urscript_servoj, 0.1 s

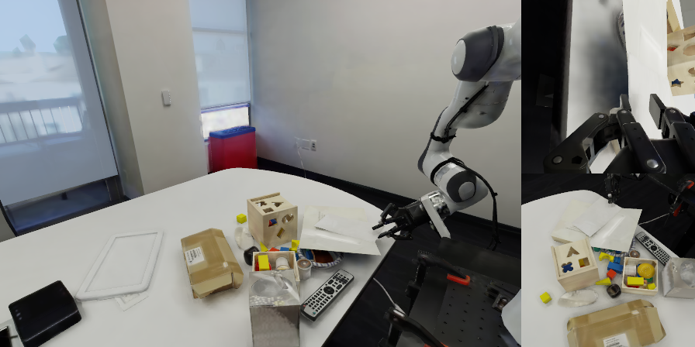R joints -62 61 -4 -103 71 111 -53, 371 -348 68, 68 56 -47, 59 -3 81, 27. Camera 155 518 612, 60 -71 -37, -77 -63 -4
servoj([-1.0821, 1.0685, -0.0715, -1.8062, 1.2467, 1.9430, -0.9294])
rq_move(177)

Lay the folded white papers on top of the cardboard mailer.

servoj([-1.0803, 1.0675, -0.0550, -1.7962, 1.2818, 1.9650, -0.9367])
rq_move(255)
